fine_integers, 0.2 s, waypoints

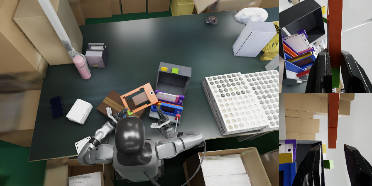R 265 -137 178, 87 39 31, -35 3 94, 29. L 272 47 177, 62 -74 26, -36 3 93, 14. Camera -131 -30 1120, 47 0 -88, -5 -100 -2
26525,-13700,17756,6705,12489,15506,2944,27214,4750,17728,13214,2861,8115,1385

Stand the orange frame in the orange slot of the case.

28458,-12920,18593,6733,12485,15575,2986,27248,4775,17708,13237,2864,8084,0
